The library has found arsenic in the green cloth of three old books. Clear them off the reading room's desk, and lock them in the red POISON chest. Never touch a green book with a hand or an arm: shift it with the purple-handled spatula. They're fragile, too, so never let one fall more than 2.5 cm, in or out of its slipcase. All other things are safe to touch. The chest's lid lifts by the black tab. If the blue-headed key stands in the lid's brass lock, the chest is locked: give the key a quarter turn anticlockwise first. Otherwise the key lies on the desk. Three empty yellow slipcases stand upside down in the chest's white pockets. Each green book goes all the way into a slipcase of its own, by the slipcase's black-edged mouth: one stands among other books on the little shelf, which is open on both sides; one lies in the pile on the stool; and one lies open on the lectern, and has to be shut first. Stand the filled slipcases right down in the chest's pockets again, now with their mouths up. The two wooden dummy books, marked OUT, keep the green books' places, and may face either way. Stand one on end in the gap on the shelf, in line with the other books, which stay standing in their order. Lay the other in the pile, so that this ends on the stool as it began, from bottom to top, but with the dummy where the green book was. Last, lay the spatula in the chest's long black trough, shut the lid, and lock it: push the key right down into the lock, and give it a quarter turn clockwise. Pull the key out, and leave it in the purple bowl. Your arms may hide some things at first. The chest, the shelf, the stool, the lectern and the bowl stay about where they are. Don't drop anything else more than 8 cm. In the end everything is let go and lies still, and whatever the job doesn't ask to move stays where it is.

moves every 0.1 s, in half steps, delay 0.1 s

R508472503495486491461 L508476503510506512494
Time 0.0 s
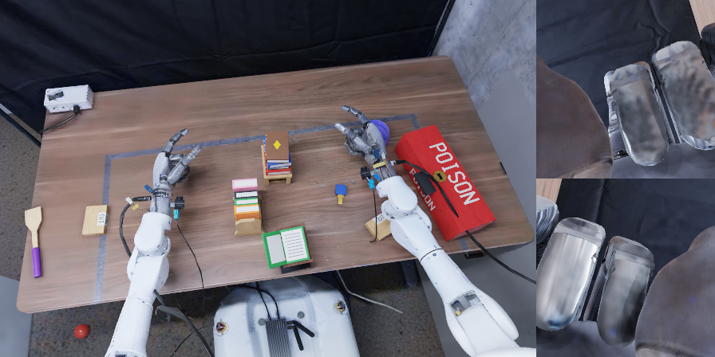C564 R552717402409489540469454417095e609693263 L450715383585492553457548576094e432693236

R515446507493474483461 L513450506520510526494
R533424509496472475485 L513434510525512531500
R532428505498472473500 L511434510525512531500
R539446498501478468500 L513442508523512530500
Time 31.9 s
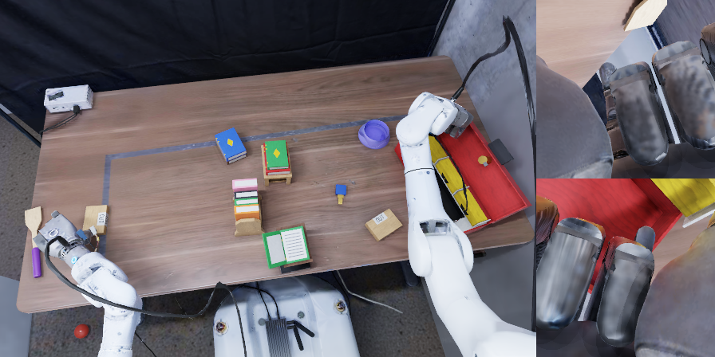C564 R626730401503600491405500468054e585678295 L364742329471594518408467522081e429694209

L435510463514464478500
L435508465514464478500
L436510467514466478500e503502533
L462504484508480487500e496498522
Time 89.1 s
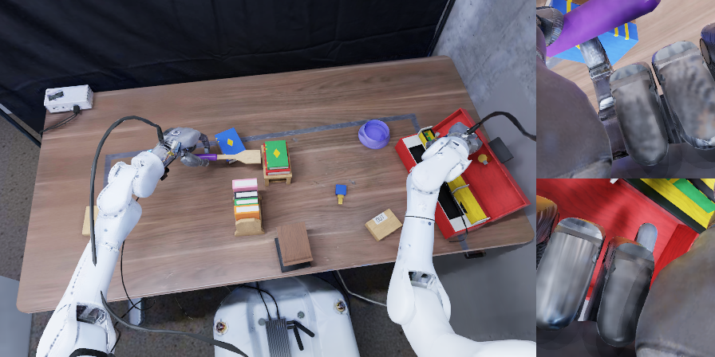C564 R630730389496598518405503468050e578696271 L456731381522598502486502599014e417673255

R524482439
R526482437496502497500e528518456
R527484432e528518452
R527484432496500497500
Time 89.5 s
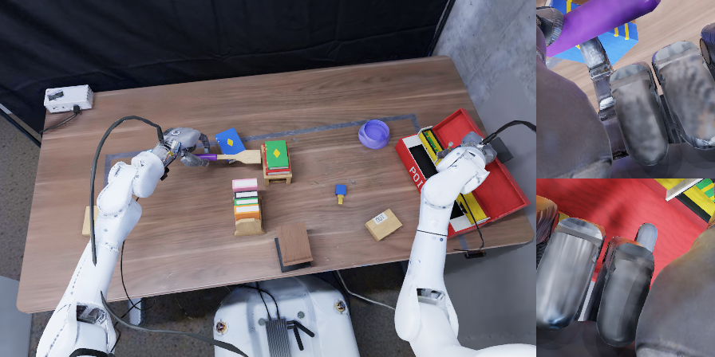C564 R634726376497599516405502468050e582700263 L456731381522598502486502599014e417673255

R526494429494500499500
R528498430
R525502433496502499500
R519502457
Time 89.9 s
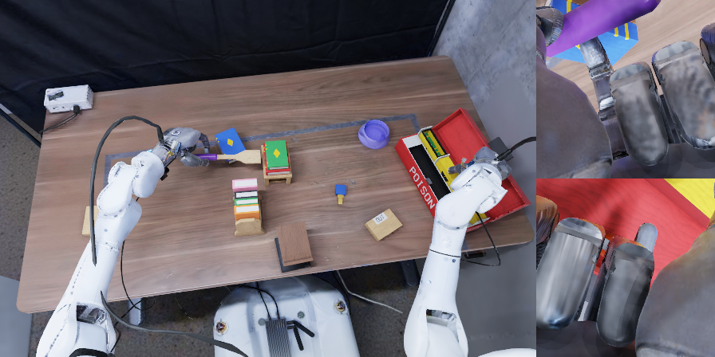C564 R638726365497599513405501468050e585702255 L456731381522598502486502599014e417673255

R516506466
R513510470498500500500e490506476
R513512468e487504478
R510510473
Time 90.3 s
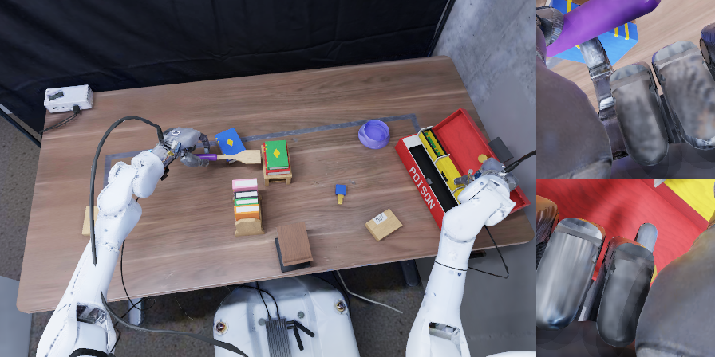C564 R640727357497599511405501468050e585703248 L456731381522598502486502599014e417673255

R510508477
R507508483498500500500
R507506485
R507506485
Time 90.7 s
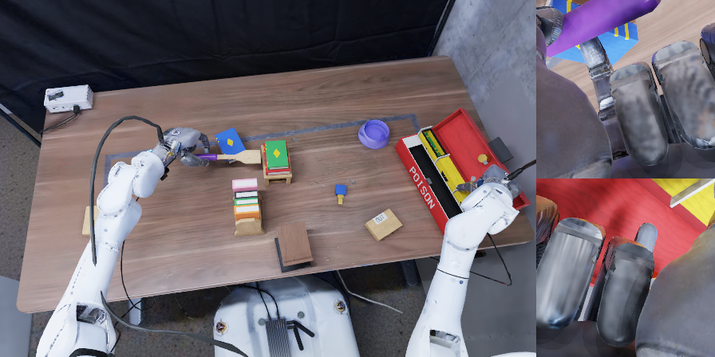C564 R641729354497599511405501468050e585704245 L456731381522598502486502599014e417673255

R507506485e487502494
R506506487e484502497
R503502492
R505498497
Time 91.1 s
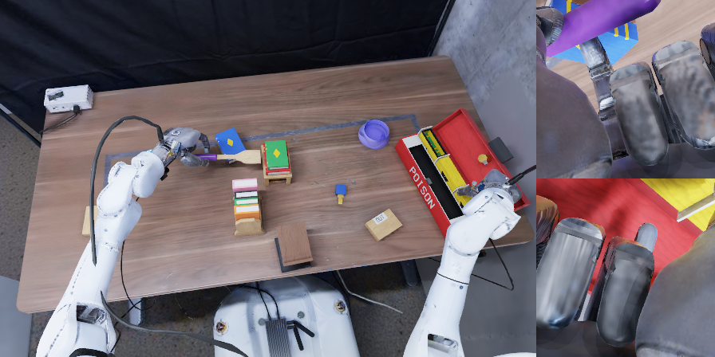C564 R642730352497599511405500468050e583704244 L456731381522598502486502599014e417673255

hold
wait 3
R502514500498500500500
R502528500
R500534500
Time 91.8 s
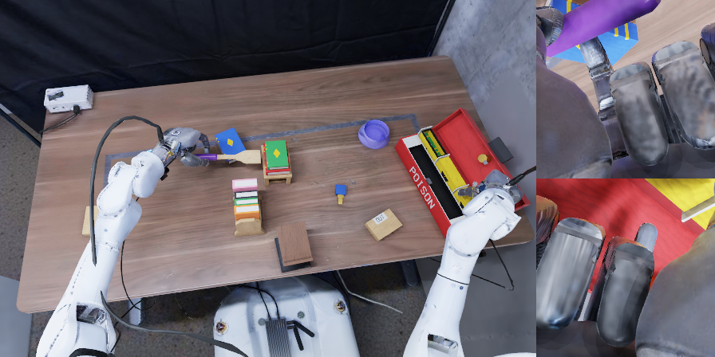C564 R643731352497599510405501468050e583704243 L456731381522598502486502599014e417673255

R498526498
R500520498
R500518498
R500518498
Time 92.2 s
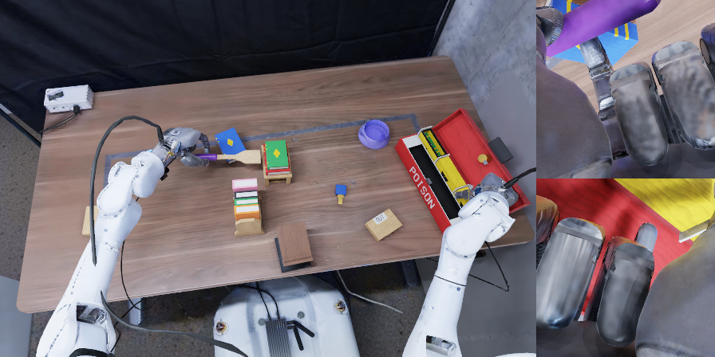C564 R643736352497599510405501468050e582704242 L456731381522598502486502599014e417673255

R498518498
R500518498
R500516500
R500510500
